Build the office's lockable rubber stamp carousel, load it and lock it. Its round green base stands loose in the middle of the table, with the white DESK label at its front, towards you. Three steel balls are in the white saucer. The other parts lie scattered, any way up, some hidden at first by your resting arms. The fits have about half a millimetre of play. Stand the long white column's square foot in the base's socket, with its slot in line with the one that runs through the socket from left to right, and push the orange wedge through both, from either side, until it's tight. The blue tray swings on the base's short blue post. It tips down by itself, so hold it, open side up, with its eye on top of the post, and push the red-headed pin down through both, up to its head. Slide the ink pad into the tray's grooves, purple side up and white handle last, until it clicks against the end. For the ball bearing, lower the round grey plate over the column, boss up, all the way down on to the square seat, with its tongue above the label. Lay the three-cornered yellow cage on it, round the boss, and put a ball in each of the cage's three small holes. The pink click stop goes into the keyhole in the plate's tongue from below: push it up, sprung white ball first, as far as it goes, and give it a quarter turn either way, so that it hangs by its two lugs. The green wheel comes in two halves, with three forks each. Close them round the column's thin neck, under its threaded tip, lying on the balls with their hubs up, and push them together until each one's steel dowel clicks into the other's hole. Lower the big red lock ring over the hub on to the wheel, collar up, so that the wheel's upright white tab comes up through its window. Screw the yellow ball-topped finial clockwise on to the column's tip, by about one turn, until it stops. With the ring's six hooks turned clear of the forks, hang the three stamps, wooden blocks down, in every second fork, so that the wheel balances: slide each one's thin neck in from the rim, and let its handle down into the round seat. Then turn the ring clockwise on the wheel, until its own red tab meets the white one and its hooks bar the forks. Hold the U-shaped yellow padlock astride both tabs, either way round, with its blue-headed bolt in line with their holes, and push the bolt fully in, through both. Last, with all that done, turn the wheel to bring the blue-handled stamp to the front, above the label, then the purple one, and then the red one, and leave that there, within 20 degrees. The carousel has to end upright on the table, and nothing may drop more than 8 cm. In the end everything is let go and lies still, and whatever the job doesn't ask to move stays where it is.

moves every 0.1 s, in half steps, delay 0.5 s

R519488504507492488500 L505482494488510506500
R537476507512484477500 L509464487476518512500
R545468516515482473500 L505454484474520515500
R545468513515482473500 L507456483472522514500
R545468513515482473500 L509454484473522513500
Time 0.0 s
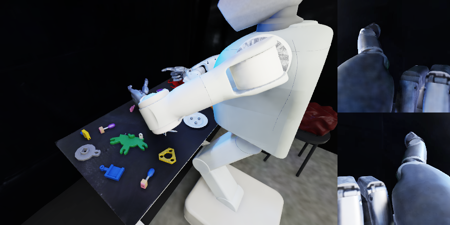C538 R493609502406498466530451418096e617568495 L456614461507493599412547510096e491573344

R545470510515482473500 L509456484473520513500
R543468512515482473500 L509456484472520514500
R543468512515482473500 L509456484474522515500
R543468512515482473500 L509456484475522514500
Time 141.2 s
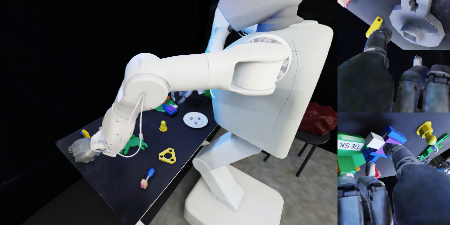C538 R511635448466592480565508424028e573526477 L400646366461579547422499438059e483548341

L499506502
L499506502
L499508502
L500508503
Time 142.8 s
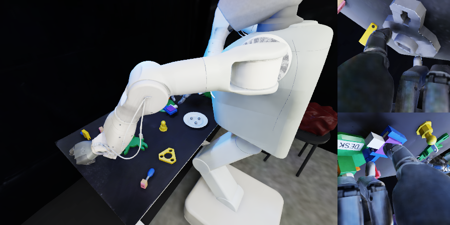C538 R511635448466592480565508424028e573526477 L399651367461579547422498437059e484554345

L502504501498500499460
L500500500500500500464
L500500500500500500471
L501502498500500500471
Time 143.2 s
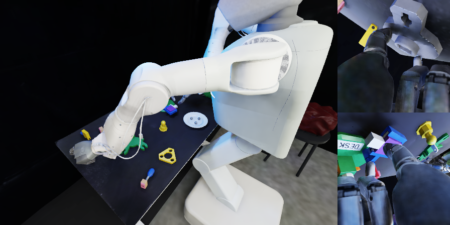C538 R511635448466592480565508424028e573526477 L398651367460579547422498437059e484555346

L501502498500500500471
R509474539498496513500 L503474502
R516450579497492528500 L506444505498502499490
R518442597496494532500 L526430529500516500490
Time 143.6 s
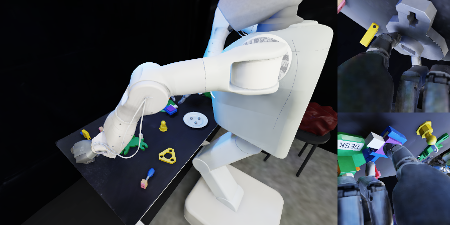C538 R511635448466592480565508424028e574526478 L398651368460579547422498437032e484554346

R519444596496494532500 L549434551500528500490
R511468555499496519500 L529462531502516501490
R506494519 L504488508
hold
hold
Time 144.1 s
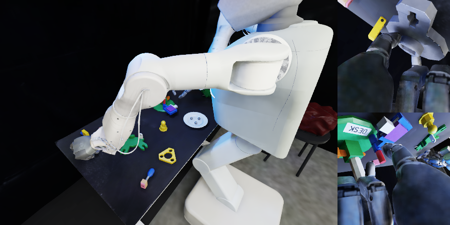C538 R513628459455586477567515427028e585526487 L400644370462579548420498440032e483547344

hold
R497498508e508502503
R488490536500498503500e526506512
R483480574502496507500e549512518
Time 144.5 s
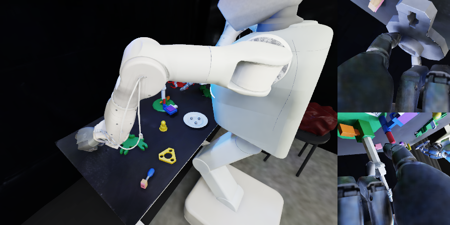C538 R515622468446581475566522429028e599527495 L405638375467579552415498448032e483538342

R488474608502498507500e571516522
R503470631501500506500e583520521
R525468645e590522516
R545468645498502503500e589520511
R557472631e579520504
R557478601496504502500e563516499
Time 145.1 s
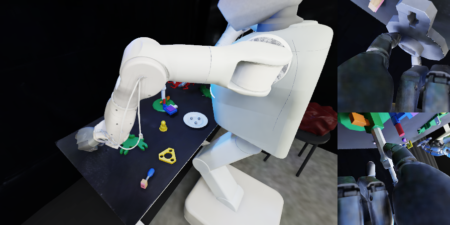C538 R512619479445579474568525431028e606529497 L405638375467579552415498448032e483538342

R539486561e538510498
R515494523e513504499
R502500504
hold
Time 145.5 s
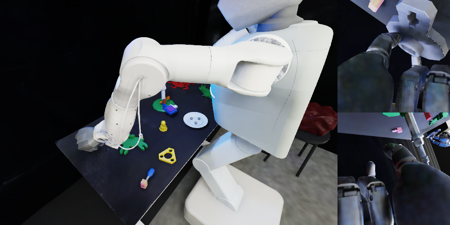C538 R519612508443578474567526431028e623533500 L405638375467579552415498448032e483538342

hold
hold
hold
L506500512500502497490e500498503
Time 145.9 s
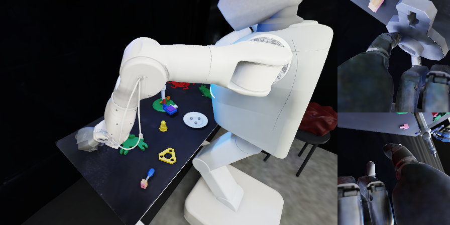C538 R525610519442577474566526429028e631535500 L405638375467579552415498448032e483538342

L529502546499508494490e500490510
L558502590500518490490e500482520
L589496625501528488490e501474526
L619486652501536488490e503468530
L645472664499542487490e505460534
L665456663500546490490e508454536
L681442652501550496490e512452538
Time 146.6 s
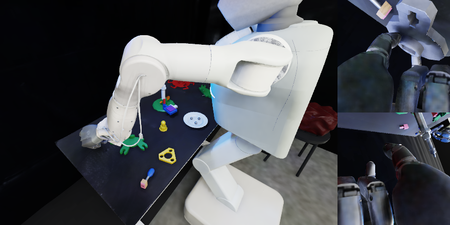C538 R525610519442577474566526429028e631535500 L410638382472580553413501452032e483537344

L693434632500554500490e516450536
L694430607500552503490e518452533
L684430578504550505490e519454529
L665436552502546507490e518458526
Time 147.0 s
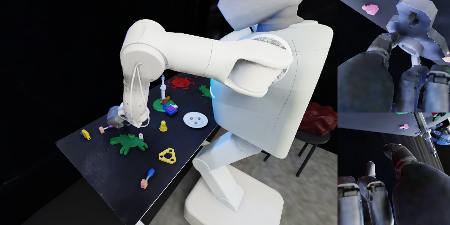C538 R525610519442577474566526429028e631535500 L438634414495582558403510478032e484530350

L638446532502538507490e517466520
L601460517502528507490e514476515
L558478508502516504490e508486509
L520492503e504494505
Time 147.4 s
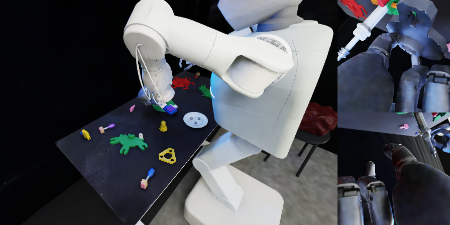C538 R525610519442577474566526429028e631535500 L479620440518581556402510516032e487520357

L504498501
hold
hold
hold
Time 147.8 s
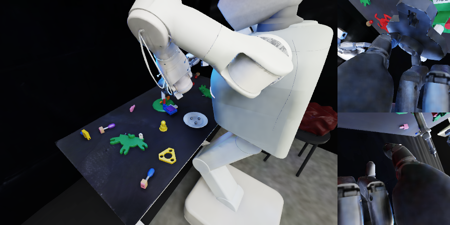C538 R525610519442577474566526429028e631535500 L505610446527581551409505540032e490513361

L501502506e499502504
L508506523502508501490e498514513
L519514549503516502490e495530526
L531520570505522504490e494548538
L542524585508526503490e494562545
L549528595509528504490e498576550
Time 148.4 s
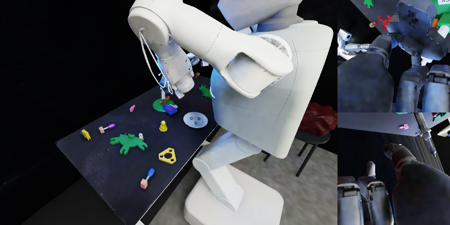C538 R525610519442577474566526429028e631535500 L506610447528581551409505542032e490513362

L556530603510526503490e504590552
L558534604510522503490e511600550
L554538599509520502490e520608547
L545542590507514500490e528610540
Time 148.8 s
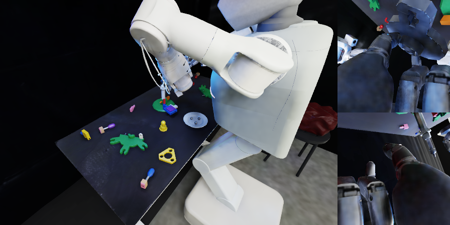C538 R525610519442577474566526429028e631535500 L511613459533580550415501553032e490521368

L535550580506506499490e536610532
L524560562e544606525
L513568547495496496490e547596517
L505574531492492494490e549586511
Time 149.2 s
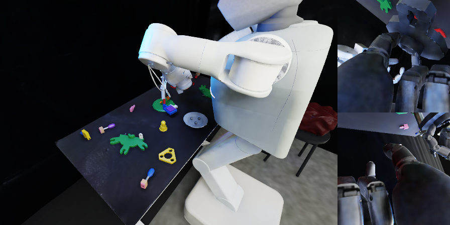C538 R525610519442577474566526429028e631535500 L522619481540577550426494567032e491540379

L502576514491492496490e546574504
L502570501490492497490e542558501
L501556496490494497490e530542500
L501534496494496498490e518524499
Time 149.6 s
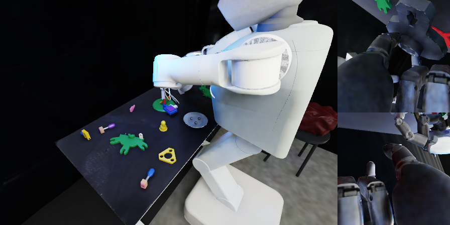C538 R525610519442577474566526429029e631535500 L527630497542575551429492570032e499563385

L501512498e507508500
hold
hold
hold
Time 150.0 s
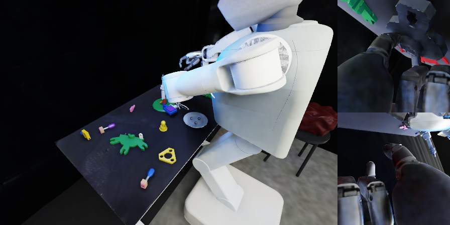C538 R525610519442577474566526429029e631535500 L527644500541578548424499565032e508577386

hold
L500504500
L500506500
L503508500
L502508501
L500508500
L501506498
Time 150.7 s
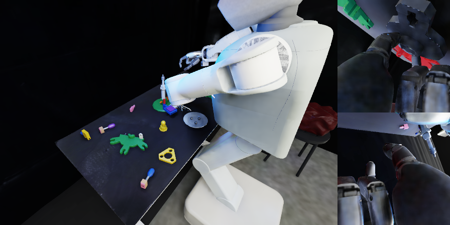C538 R525610519442577474566526429029e631535500 L527647500540578548423500564032e510579386

L501506498
L502508501
L502508501
L503508500
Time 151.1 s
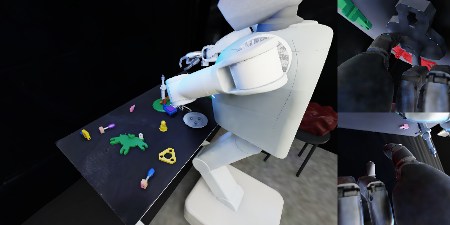C538 R525610519442577474566526429029e631535500 L527649500540578548423500564032e511580387

L500508500
L500506500
L501504498
L500500500
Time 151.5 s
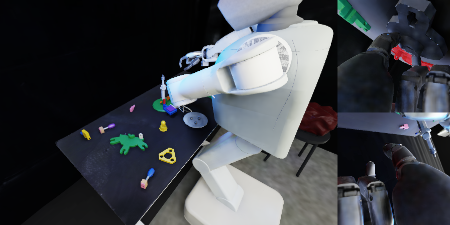C538 R525610519442577474566526429029e631535500 L527650500540578548423500564032e512581387

hold
hold
hold
hold
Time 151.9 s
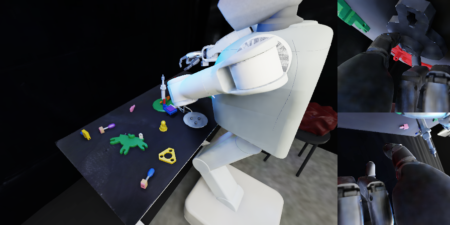C538 R525610519442577474566526429029e631535500 L527651500540578548423500564032e513581387

hold
hold
hold
hold
L500500500500500500514
L500500500500500500513
L500500500500500500513
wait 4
L499490494500500500505
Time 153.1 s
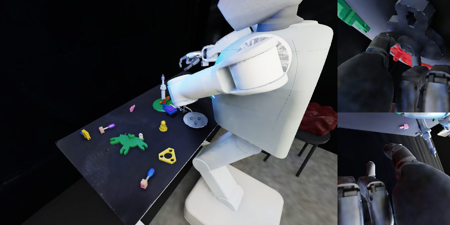C538 R525610519442577474566526429029e631535500 L527651500540578547424500564038e512581387

L497478490500500500505
L493476490
L494476491
L493474492
L493472492
L496472492
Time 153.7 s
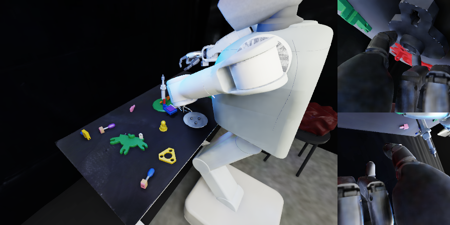C538 R525610519442577474566526429029e631535500 L527650499541578547424501565042e511581386

L496482495
R502506497497504500506 L497482498
R503514492496508499506 L498476499
R503518490497510498500 L497472500
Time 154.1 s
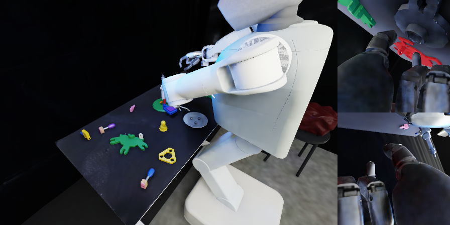C538 R525610519442577474566526429029e631535500 L526644498541578548424501565043e507578384

R503518490497510498500 L498472499
R503516490496508499500 L498472499
R503516490496508499500 L497472500
R504518491498510499500 L497472500
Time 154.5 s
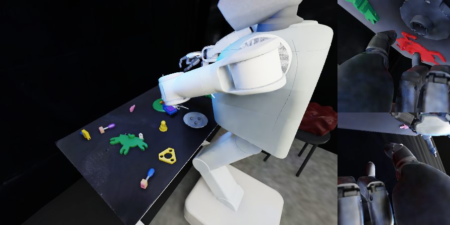C538 R525611519441577474565525428032e631535500 L526640497541578548424500565043e504576382

R503512492498508499500 L498480499
R502512491498506499512 L498480499
R502514491497508498512 L500476500
R503518490496510499507 L499472502
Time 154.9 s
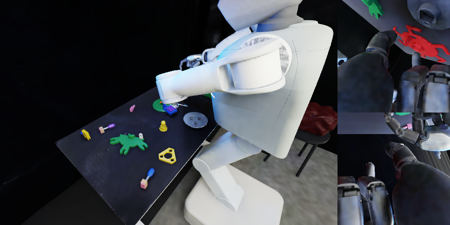C538 R526615517440576476560522423033e631536500 L526634497541578548424500565043e501573381

R503518490496510499500 L498472499
R503518490497510498500 L498472499
R503516490497510498500 L498472499
R503516490497508498500 L500472500e488470503
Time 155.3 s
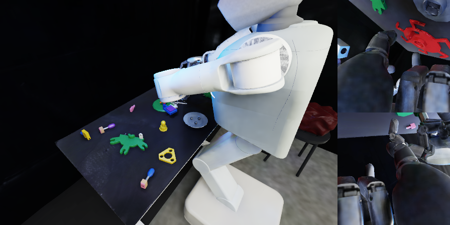C538 R526618515440577478555520419041e630537500 L526629497540578548424500565043e500571380

R502512494498506499500 L497480500e491472506
R503512492497506500512 L497478500
R503516490496508499512 L500476500
R503518490497510498507 L500472500
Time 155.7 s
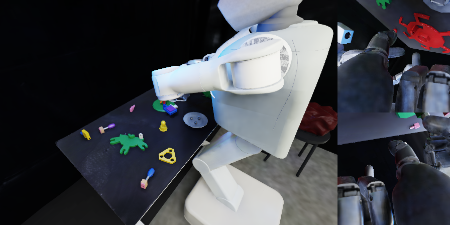C538 R527621513439577481549518415045e629538500 L526623497541578548424500565043e498568380

R503516490497510498500e504516501 L500472500
R503516490496510499500e507520500 L498472499e490470503
R504518491496510499500 L498472499e492464504
R503518490497510498500 L497470500
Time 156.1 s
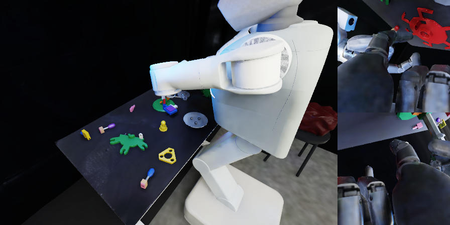C538 R527624511438577482545515412053e629539500 L526618497540578548424500565043e496563380

R503512492498506499500 L499480502
R503512492498506499500 L500480500
R502516491497508498500e506520499 L500476500
R501516488496508499500e507524498 L497472500e495462504
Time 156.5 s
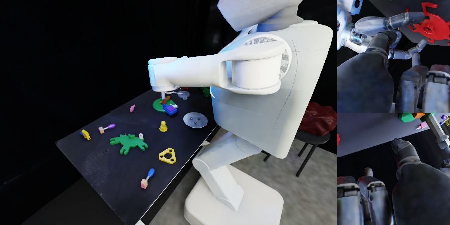C538 R528628509438577485538513408056e628542500 L526612497541578547424501565043e494559380

R507518490496510499500 L498472499e494456505
R504518491497510498500 L500468500
R503518490497510498500 L500472500
R501516488497510498500 L500472500
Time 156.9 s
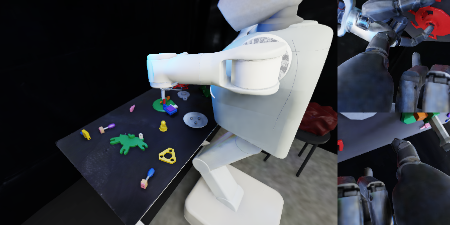C538 R528631507438577487533511406056e627543500 L526607497541578548424500565043e493555380

R502512491497506498500e504516498 L500480500e499466504
R502512491497506500500e507520498 L500480500e501458506
R506516492496508499500 L499472502
R503516490497508498500 L500472500
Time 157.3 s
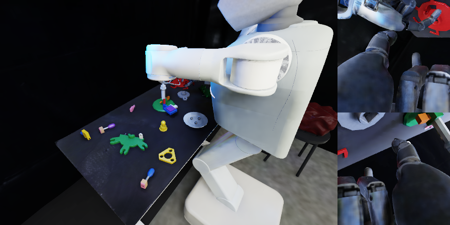C538 R529634505438578489526508404056e626547500 L526601497540578548424500565043e492549381

R503518490497510498500 L500472500
R501518488497510498500 L500472500e503456502
R503516490496510499500 L498472499e505450504
R503516490496508499500e497516498 L500470500
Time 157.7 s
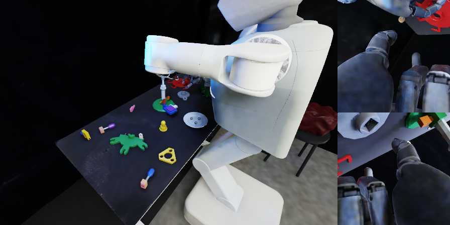C538 R529637503438578491521505402056e626550500 L526596497540578548424500564043e492543381

R503512492498506499500 L500480500
R502506497 L500482500
L500482500e509460504
L500482500e511452505
